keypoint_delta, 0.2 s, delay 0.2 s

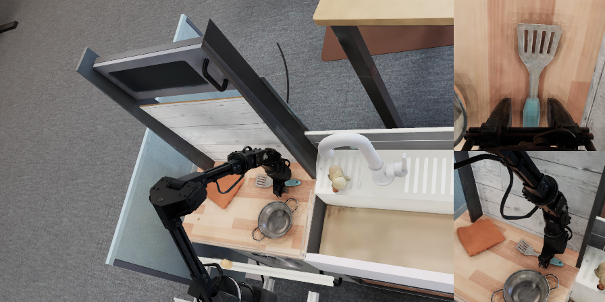R -367 900 426, -1 100 -1, 18 1 98, 41. Camera 913, -46 75 48, 86 52 0

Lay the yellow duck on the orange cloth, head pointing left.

R505451484501502498487498518
